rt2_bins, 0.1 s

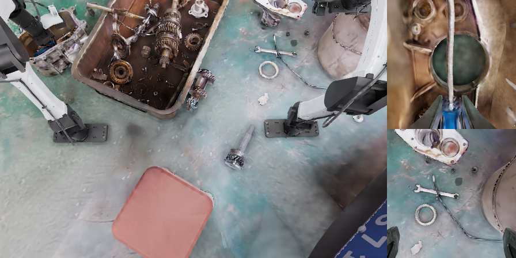R 279 -444 307, 46 1 -89, 1 -100 -1, 98. L 357 519 71, 8 -9 -99, -79 -62 0, 19. Camera -240 -30 894, 27 0 -96, -2 -100 -1

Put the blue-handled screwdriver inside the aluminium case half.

0 128 128 128 128 128 128 0 128 128 126 128 128 128 235
